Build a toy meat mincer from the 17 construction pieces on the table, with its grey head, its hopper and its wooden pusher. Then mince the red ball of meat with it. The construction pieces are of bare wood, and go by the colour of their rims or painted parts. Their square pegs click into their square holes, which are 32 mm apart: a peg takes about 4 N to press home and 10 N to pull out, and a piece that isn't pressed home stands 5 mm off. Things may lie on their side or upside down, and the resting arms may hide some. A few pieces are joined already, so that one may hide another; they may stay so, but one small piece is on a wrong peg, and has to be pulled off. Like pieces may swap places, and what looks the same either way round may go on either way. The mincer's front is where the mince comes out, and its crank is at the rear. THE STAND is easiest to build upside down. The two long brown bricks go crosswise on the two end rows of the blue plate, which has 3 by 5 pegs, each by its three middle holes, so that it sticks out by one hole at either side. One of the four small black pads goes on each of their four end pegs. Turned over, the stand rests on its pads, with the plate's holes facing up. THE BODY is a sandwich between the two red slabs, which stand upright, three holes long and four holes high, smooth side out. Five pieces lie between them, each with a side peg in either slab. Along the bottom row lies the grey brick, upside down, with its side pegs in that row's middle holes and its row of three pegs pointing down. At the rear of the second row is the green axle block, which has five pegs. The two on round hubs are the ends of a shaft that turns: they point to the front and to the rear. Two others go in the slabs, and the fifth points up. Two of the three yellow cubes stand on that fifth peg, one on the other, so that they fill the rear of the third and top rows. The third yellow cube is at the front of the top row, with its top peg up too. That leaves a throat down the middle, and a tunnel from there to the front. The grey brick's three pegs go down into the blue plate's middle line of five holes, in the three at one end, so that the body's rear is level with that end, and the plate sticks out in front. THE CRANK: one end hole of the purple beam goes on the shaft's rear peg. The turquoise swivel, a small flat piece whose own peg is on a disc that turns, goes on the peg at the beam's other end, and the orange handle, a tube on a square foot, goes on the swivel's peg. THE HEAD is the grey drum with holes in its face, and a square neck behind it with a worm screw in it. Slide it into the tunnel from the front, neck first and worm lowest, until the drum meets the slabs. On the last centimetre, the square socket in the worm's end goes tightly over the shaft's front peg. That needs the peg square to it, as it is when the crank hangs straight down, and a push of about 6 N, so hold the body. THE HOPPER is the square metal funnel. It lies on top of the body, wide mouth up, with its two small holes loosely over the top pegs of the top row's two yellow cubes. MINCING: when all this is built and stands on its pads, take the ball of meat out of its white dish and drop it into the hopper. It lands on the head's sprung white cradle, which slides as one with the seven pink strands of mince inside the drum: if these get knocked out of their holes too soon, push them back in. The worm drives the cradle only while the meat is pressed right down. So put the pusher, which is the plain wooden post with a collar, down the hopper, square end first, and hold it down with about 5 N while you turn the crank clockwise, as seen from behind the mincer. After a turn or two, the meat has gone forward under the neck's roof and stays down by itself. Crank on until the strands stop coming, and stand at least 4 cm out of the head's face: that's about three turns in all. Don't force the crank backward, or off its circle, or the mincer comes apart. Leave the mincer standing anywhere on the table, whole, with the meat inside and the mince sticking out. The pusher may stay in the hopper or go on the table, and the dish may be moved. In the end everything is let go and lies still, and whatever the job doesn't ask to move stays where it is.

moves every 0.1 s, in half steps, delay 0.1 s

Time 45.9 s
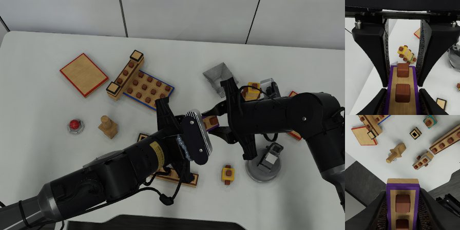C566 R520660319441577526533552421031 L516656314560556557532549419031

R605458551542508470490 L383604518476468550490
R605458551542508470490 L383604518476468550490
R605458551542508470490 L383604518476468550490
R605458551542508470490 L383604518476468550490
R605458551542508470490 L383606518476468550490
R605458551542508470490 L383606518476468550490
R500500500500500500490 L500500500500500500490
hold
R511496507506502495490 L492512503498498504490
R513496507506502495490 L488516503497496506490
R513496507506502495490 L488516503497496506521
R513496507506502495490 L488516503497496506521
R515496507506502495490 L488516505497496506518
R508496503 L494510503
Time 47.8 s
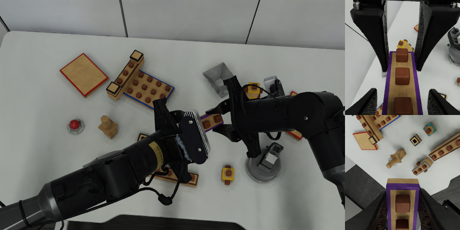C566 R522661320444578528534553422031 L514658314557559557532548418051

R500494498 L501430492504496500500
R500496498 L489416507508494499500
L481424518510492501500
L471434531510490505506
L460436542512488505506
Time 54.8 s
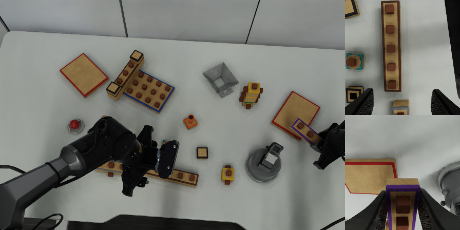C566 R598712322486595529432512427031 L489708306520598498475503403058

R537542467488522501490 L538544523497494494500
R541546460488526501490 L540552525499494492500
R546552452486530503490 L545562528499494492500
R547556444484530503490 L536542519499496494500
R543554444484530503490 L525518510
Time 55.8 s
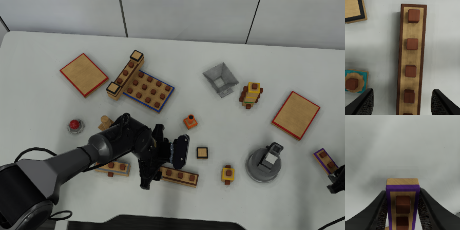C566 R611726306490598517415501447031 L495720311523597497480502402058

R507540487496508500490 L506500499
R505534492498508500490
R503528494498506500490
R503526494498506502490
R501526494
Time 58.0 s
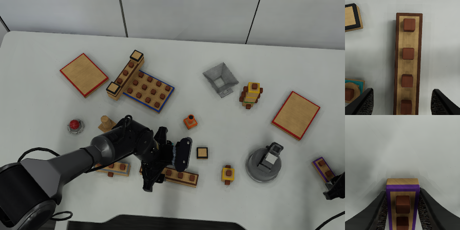C566 R613735303490598516412498453031 L497722309525597496478501402058

R500506498 L505538490
R500506498 L503532490
R500506498 L499522492
R500506498 L497520492
R500506498 L497518492
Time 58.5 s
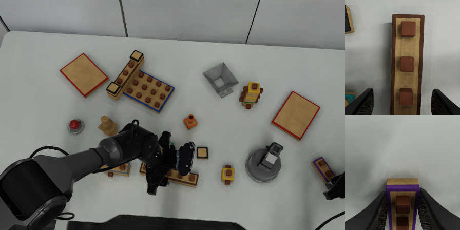C566 R613735303490598516412498453031 L499728308525597495478501402058

R500506498 L497522490
R500506498 L499524490
R500506498 L497522490
R500506498 L495516492
R500506498 L493510493
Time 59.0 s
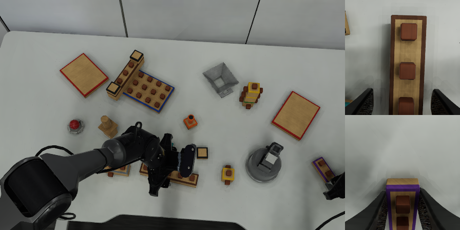C566 R613735303490598516412498453031 L500731308525597495478501402058

R500506498 L493506493
R500506498 L493506493
R500506498 L493506493
R500506498 L493504493
R500506498 L495502494498500502460
R500506498 L498502496498500500460
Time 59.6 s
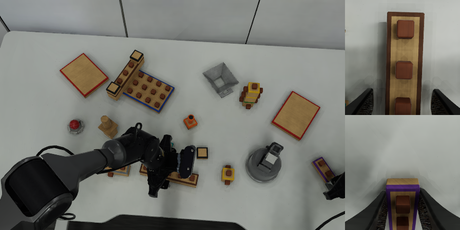C566 R613735303490598516412498453031 L500731307525597495478500402051

R500506498 L498500498500500500460
R500506498 L498500500500500500469
R500506498 L498500500500500500469
R500506498 L498500500500500500469
R500506498
R500506498
R500506498
R500506498
R500506498
R500506498
R500506498
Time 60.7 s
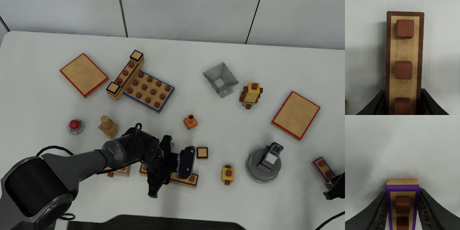C566 R613735303490598516412498453031 L500731307525597494478500403031

R500506498
R500506498498498500521
R500506498498498500521
R500506498498498500518
hold
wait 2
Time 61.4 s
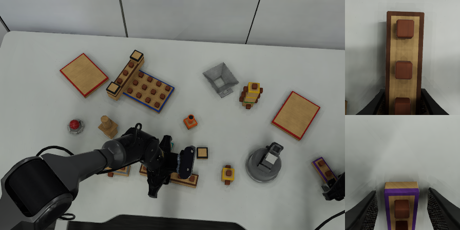C566 R612737302489598515412498453051 L500731307525597494478500403031

hold
R500472500 L500484500
R502446498502496498500 L500466500
R493422507509484491500 L510442521500490500490
R483410516515472485500 L518422547504480498490
R478416518517466482500 L529422574506470495490
R471424517515462483500 L530430588507464493490
R475444510511470485500 L523450574507470493490
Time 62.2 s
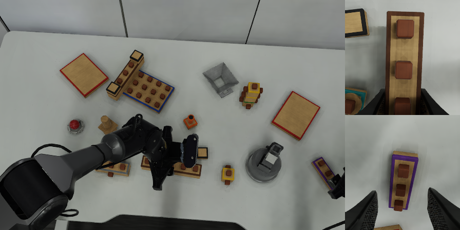C566 R611723305495597522419508442051 L502722313525597496488500401031

R470446507511468485500 L519462575506468495490
R468442507513466483500 L517466579504466498490
R472454502509472487500 L514470565504472498490
R470450501511470485500 L512468571504468496490
R464446499513466483500 L511468579506462495490
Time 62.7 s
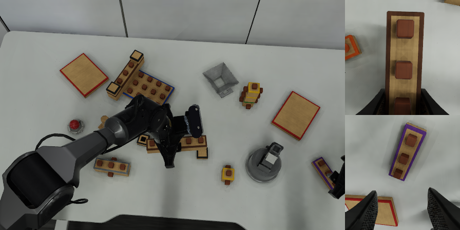C566 R606713308500596530434522428051 L505717326527596503510501400031

R458436498514460479500 L508466590506456495490
R455432496516458476500 L502466594504454496490
R457434494516458476500 L498472591504454496490
R457434490516460475500 L494476589502454496490
R457436488516460475500 L489482583502452498490
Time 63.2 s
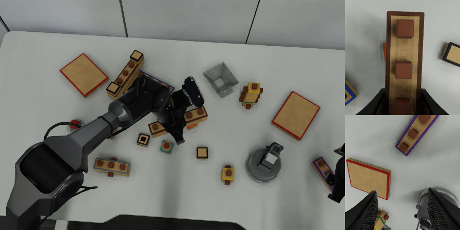C566 R598699308504591542461540417051 L506713343525596512541501409031

R456436484518460474500 L485484582502452498490
R456438480518460474500 L481486576502452498490
R456440478518460474500 L476488574502454498490
R456442476518460472500 L472492571502454500490
R458444474520462472500 L470494569502454500490
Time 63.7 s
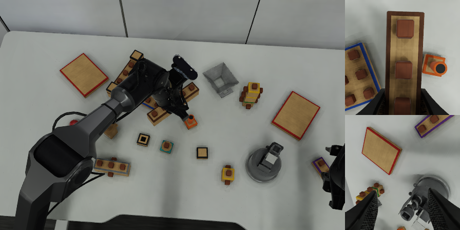C566 R590688306506584553489554416051 L502714355521596517565499424031

R459446469520462472500 L468498565502452500490
R463450469518466474500 L469498559502456500490
R474464476514474481500 L476494546502468500490
R482474479511480485500 L485502531504480500490
R486480483509484487500 L492506523506488497490
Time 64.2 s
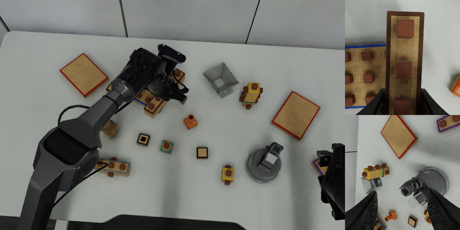C566 R583678302506576565516563424051 L496717365514597519584499445031

R486480483507486489500 L496510520506490497490
R489482485507488491500 L498510520506492497490
R491486487505490492500 L498508520506494499490
R491488489505492492500 L498506518508496499490
R491488489505492493500 L498506520508496499490
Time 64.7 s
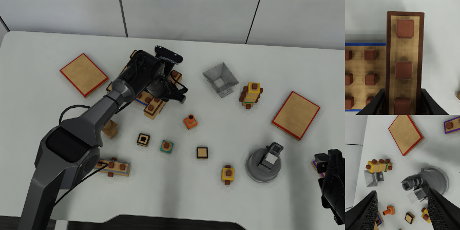C566 R581675300505572569526566429051 L495722365513597518586498450031

R493488489505492493500 L498506520508494497490
R493488491503494494500 L500500520508494497490
R495490492504496496500 L500496518508496497490
R497494494 L500490518508498499490
R500494496 L501488516508498499490
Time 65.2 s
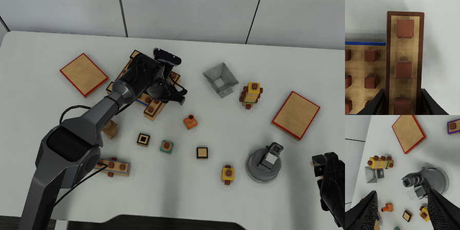C566 R579674299504571570530566431051 L495724366513597519587498451031

R500494496 L501488516506498499490
R500494496 L501488516506498499490
R500494496 L501488514506500497490
R500496498 L501488510
L503490508
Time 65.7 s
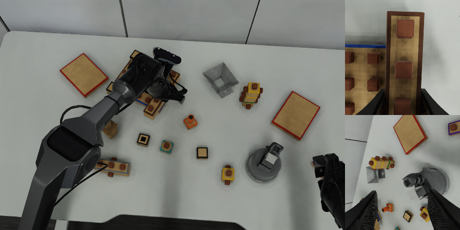C566 R580674299505570571531567432051 L494724367512597521588499452031

L503492506
L502492504
L502494502
hold
hold
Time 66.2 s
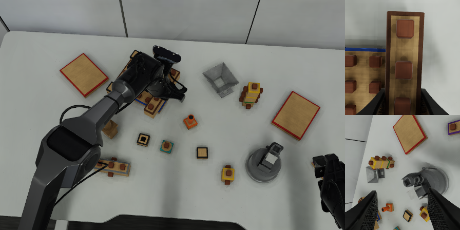C566 R579674299505570571531566432051 L495724368513597522588499452031

L498500500
L498502500500500502490
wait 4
L498508498
L498514496
L498516496498500502490
L498518496
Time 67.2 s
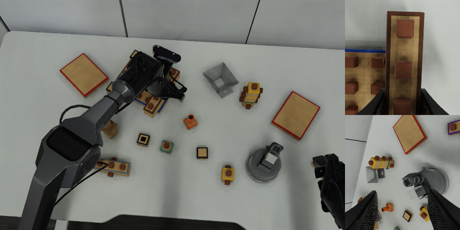C566 R579674299505570571531566432051 L494724368513597523588500452031

L497518494496500502490
L498518496
L500516496498498500490
L500512496
L500510498
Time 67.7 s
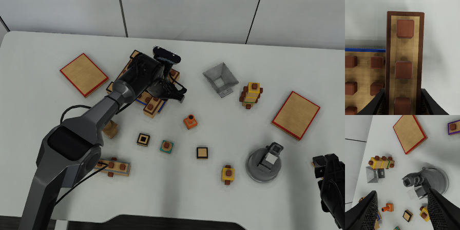C566 R579674299505570571531566432051 L494725368512597522588500452031

L500510496
L498510496
L498510496
L498510496
L500508496
L500508496
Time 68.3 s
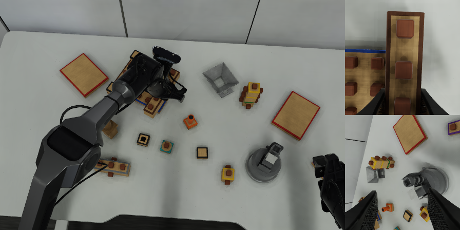C566 R579674299505570571531567432051 L494725369512597523588500452031

L498508496
L498508498
L498506498
L500494498500500500490
L500484500
L502480498
L502476496
L502478498
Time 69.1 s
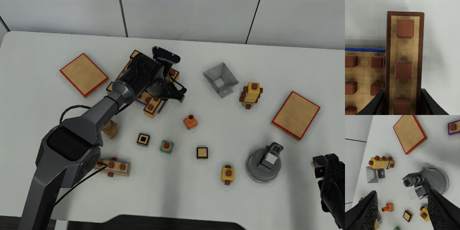C566 R579674299505570571531567432051 L494725368512597522588500453031

L502480500
L502484500
L502488500
L502488500
L502488500
L502488500
L502488500
L502488500
L502488500
L502490502
L502490502
L502492502
L502492502
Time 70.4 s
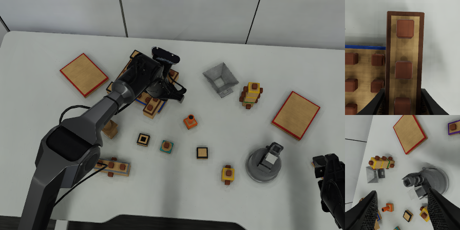C566 R579673299505570571531567432051 L494725368512597522588500453031

L504492502
L502496502
L502498502
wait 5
L502502502500502500490
L504502502
L504504502
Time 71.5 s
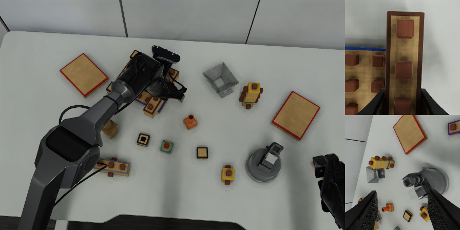C566 R579673299505570571531567432051 L494723368512597523588500453031

L502506498
L500510496
L498512496
L498512496
L498510496
L498508498
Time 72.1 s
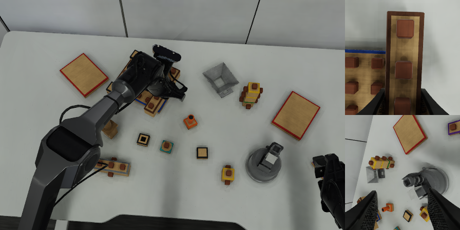C566 R579673299505570571531567432051 L495723368513597523588500452031

L500504498
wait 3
L498506498498502500490
L498512498
L498512498
L498512498
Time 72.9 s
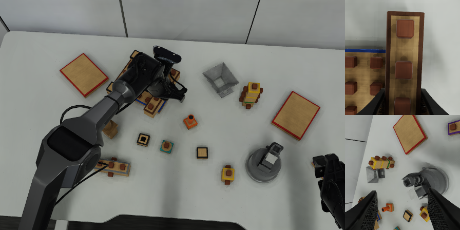C566 R579673299505570571531567432051 L494724368512597522587500451031

L498512498498498500490
L498510500
L500508500502498498490
L500508500
L498508500
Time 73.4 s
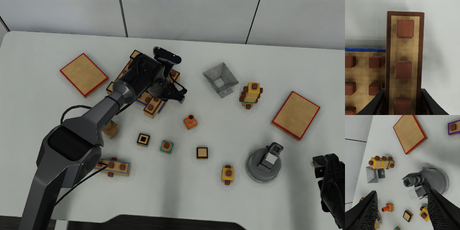C566 R579673299505570571531567432051 L494725368512597522587500451031

hold
hold
hold
hold
L498508496498500500490
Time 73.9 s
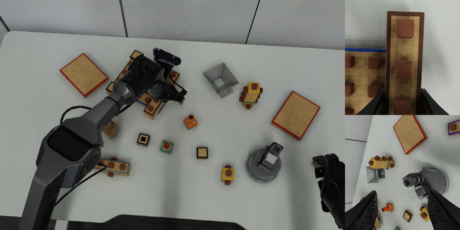C566 R579673299505570571531567432051 L494726368512597522587500451031

L495518492494500503490
L491528491492500505490
L491536487490500505490
L488544483489500507490
L486552479487500507490
L484562477485500509490
L482570474483500510490
L481578470481500512490
L479586466479500514490
L477596462475500514490
L474604460473500516490
L472610458473500516490
L472614456473500516490
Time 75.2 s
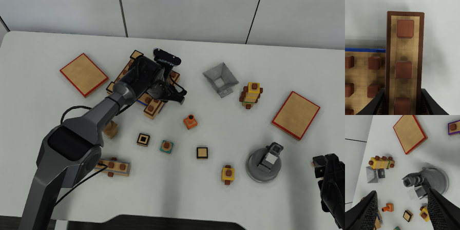C566 R579673299505570571531567432051 L494727368512597522587500451031

L470618452471500517490
L470622450470500519490
L469624449470500519490
L469624449470500519490
L467626449470502519490
